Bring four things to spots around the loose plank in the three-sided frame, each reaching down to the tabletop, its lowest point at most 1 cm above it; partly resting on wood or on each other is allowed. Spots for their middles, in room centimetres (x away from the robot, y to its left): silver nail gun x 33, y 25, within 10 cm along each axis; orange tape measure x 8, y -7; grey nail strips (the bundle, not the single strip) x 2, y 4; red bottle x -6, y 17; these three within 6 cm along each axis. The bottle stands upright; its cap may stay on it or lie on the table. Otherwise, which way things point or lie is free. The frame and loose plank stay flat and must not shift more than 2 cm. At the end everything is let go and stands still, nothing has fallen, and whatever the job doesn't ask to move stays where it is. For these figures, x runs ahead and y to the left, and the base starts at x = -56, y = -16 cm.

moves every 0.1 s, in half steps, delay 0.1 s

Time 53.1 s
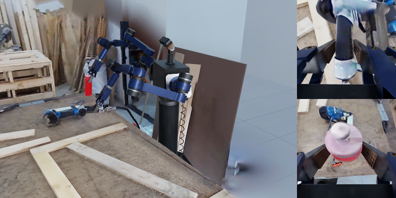C520 R378654764449582473453500588062 L406678665448584486475501597037 E500541

L506496406503514497490
L513498398502516499490
L522498392502516499490
L530498394502516499490
L537498400502516501490
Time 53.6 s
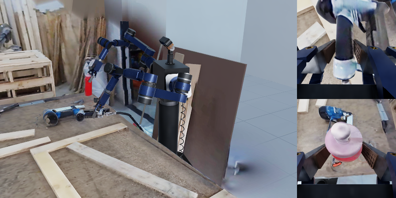C520 R378654764449582473453500588062 L410678643448585496491499600037 E500541

L540498411501514504490
L541498422499512504490
L542500437499512504490
L538500450499510504490
L530500465499506504490
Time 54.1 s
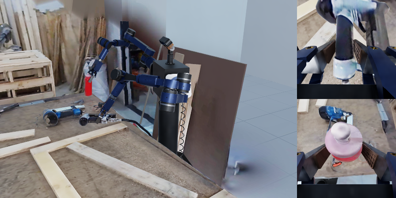C520 R378654764449582473453500588062 L421678625445583503503499600037 E500541

L516500479
L506500491
hold
hold
hold
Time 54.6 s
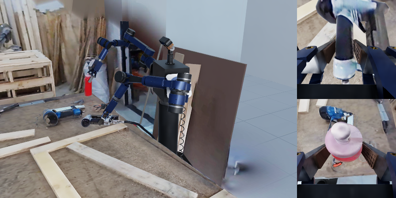C520 R377654763449582473452500588062 L423678622444583503503499600037 E500541

hold
B501504504
B501509509
B501514513
B502518512
B502519516
B502520516
B502519516
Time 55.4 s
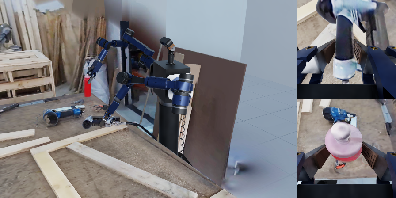C520 R378654754450582471450500587062 L427678615444583501501499600037 E500541

B502519516
B502519517
B502519517
B501520517
B501520516
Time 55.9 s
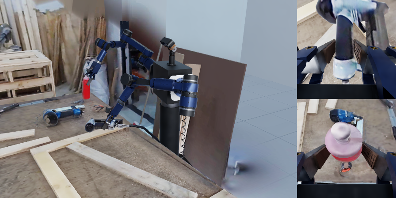C520 R378654742451582469447500585062 L433678605444583499497499600037 E500541

B501520516
B502519516
B502519517
B502519517
B502519517
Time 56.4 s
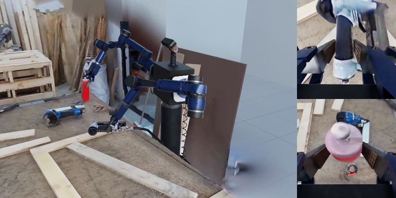C520 R379654730453582467443500582062 L440678595444583497493499600037 E500541

B502519516
B502519516
B502519516
B502520516
B502520516
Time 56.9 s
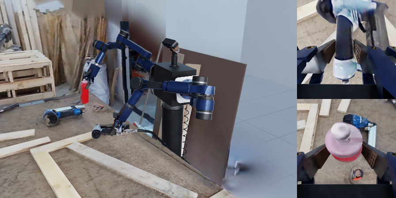C520 R380654718454582466440500580062 L446678586444583495489499599037 E500541

B502520517
B502519517
B502519517
B502519516
B502519516
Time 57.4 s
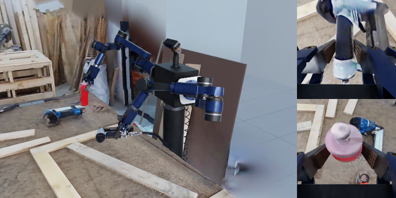C520 R382654705456582464437500577062 L454678575444583492485499599037 E500541

B502519516
B501519516
B501519517
B501519517
B501519516
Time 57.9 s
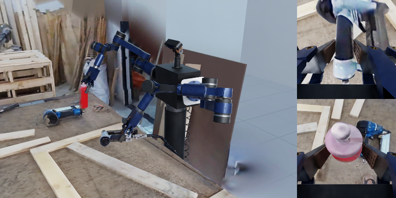C520 R384654693457582462434500575062 L461678566445583490481499598037 E500541

B501519516
B501519516
B500520516
B500520517
B500520517
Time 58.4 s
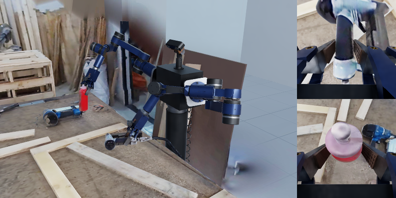C520 R387654683458582460431500572062 L468678559445583488478499597037 E500541

B500520516
B500519516
B500519516
B500519516
B500519517
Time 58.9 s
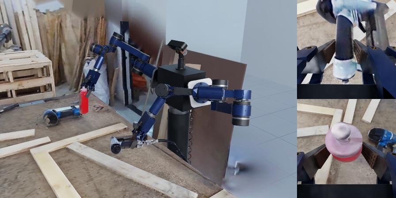C520 R390654671460582459428500569062 L476678550446583486474499597037 E500541

B500519517
B500519517
B500519516
B500515512
B500510507
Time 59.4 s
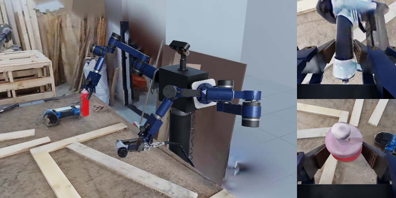C520 R394654660462582457425500567062 L485678542446583484470499595037 E500541

B500505504
hold
hold
hold
hold
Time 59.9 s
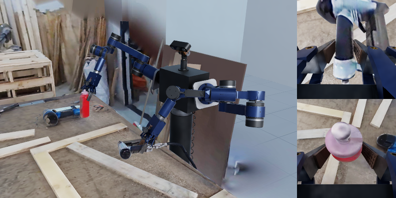C520 R394654657462582457425500566062 L486677541447583483469499595037 E500541

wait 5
L495500497
L481502492
L466504486500502497490
L451506479501502496490
L436510476504500495490
L424514475
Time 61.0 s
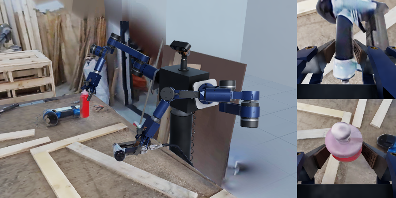C520 R394654657462582457425500566062 L477679536449584484469499595037 E500541

L414518475504500495490
L410524477502500494490
L408530481502500494490
L409534489504500495490
L411536493504500495490
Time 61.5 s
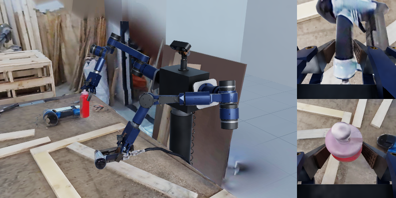C520 R394654657462582457424500566062 L454686531453587486469498595037 E500541

L418538498
L424540502502500497490
L435540508
L445534507504500498490
L457530511
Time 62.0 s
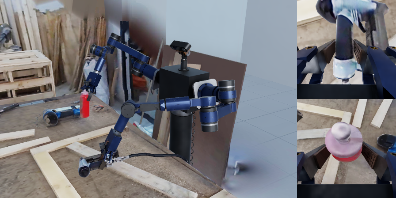C520 R394654657462582457424500565062 L434696532455589489470497595037 E500541

L468520507
L482512504
L493504503
hold
hold
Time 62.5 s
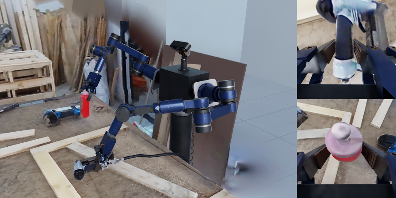C520 R394654657462582457424500565062 L431698533456589489470497595037 E500541

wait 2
L498510499
L497518498
L498520499
L500522500
L500522500
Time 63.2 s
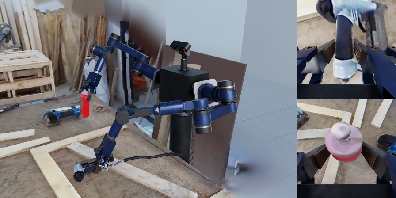C520 R394654657462582457424500565062 L431702532455589489470496595037 E500541

L500522500
L500516500
L500512500
L500506500498500499524
L501502498498500499524
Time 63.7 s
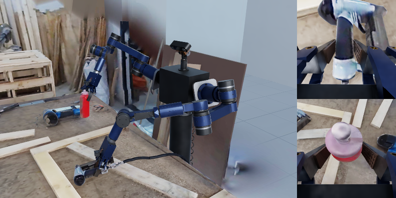C520 R394654657462582457424500565062 L431705532455588488469497595038 E500541

L500500500500500500521
L500502500500500500506
hold
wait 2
L512478504
L524456508
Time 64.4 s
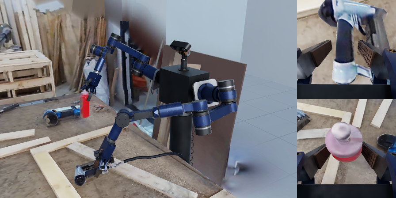C520 R394654657462582457425500566062 L432702533455588488469497595058 E500541

L533432502
L540420499
L542416486
L544418477
L545420471500500500505
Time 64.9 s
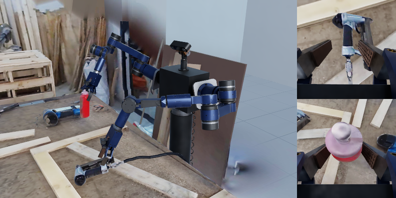C520 R394654657462582457425500566062 L441684531455588488469497595058 E500541

L544422470500500500505
L537434472500500500505
L531446478
L515472489
L503490495
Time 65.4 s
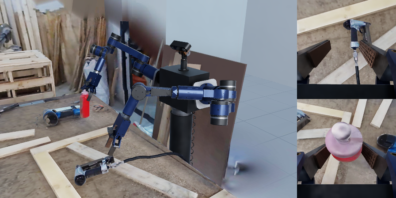C520 R394654657462582457425500566062 L450668524455588488469497595062 E500541

hold
hold
R505500494500498500490
R517500473500492500490
R535504444500484503490
R555508419500476503490
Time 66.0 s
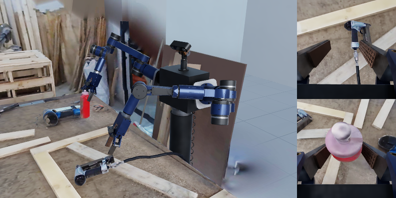C520 R399654649465581454419499559062 L450668524455588488469497595062 E500541

R577512400502468501490
R596516387502464501490
R620522377502462501490
R638530375502460501490
R656536378503456500490
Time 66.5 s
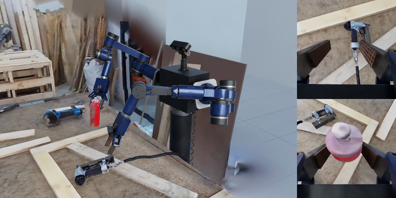C520 R428659618482581445404498528062 L449668524455588488469497595062 E500541

R672542386503456500490
R681546401502458501490
R685548416501458498490
R681550432501462498490
R668548447501466498490
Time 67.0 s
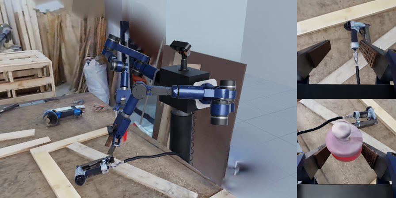C520 R470669596501582442400498495062 L450668524455588488469497595062 E500541

R653544464501470498490
R628536476500476497490
R595528487501482498490
R553516494501490498490
R521506498
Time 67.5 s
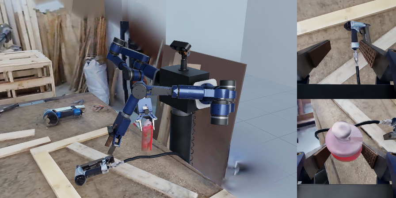C520 R500677590514582444403500475062 L450668524455588488469497595062 E500541

R503502500
hold
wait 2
R501508498
R501514498
R503518500
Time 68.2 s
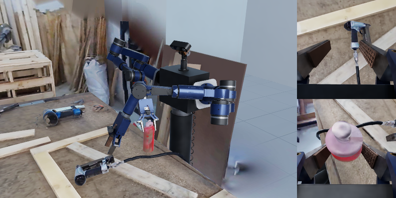C520 R500678590514582444403499474062 L450668524455588488469497595062 E500541

R503518500
R500518500
R500518500
R500516500
R500512500
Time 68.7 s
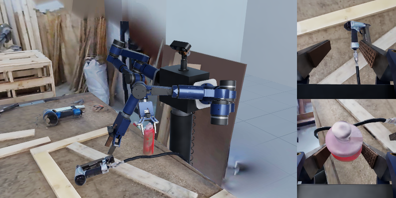C520 R500683590515582444403500474062 L450668524455588488469497595062 E500541

R500506500500500500515
R502502501500500500515
R502500501500500500513
R500500500500502500505
hold
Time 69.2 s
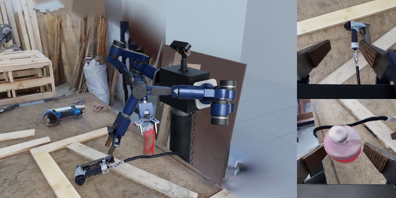C520 R500684589514582444403500475075 L450668524455588488469497595062 E500541

hold
hold
R494474518
R490450535
R481426548
R476416557
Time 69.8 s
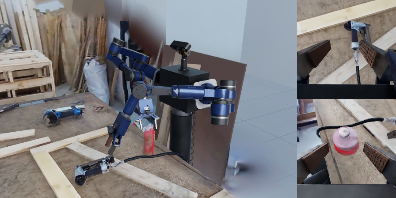C520 R499675596515582444403500475075 L450668524455588488469497595062 E500541

R461418561502514494495
R450426563504526488495
R443428565505528486490
R442430567505528486493
R442432564503528485491
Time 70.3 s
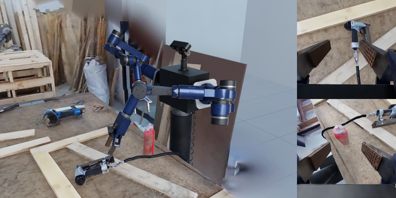C520 R486654615512583445401512497063 L450668524455588488469497595063 E500541

R442432564503528485495
R442432567506528485491
R442432567506528485494
R450440556504526488492
R459450547503522490500
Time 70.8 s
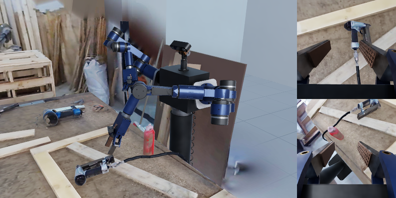C520 R472639631509584447405523520052 L450668524455588488469497595063 E500541

R478474524501510496500
R492490504
hold
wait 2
R491502499501506496500
R462500495501518488500
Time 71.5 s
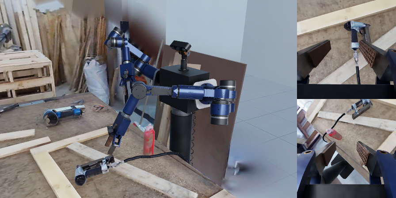C520 R468636634509584447408527528049 L450668524455588488469497595063 E500541

R423498491504534481500
R380506493506550470500
R342518501508564461500
R306534521511578457500
R277552547514590453500
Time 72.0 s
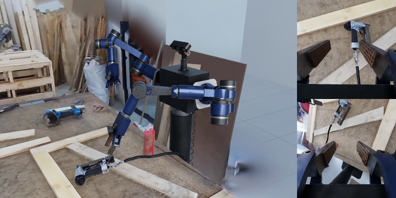C520 R429640636507586449451548573049 L450668524455588488469497595063 E500541

R257574582516600450500
R247596627519608450500
R252614672522614449500
R270624719522618452500
R373574640513568475500
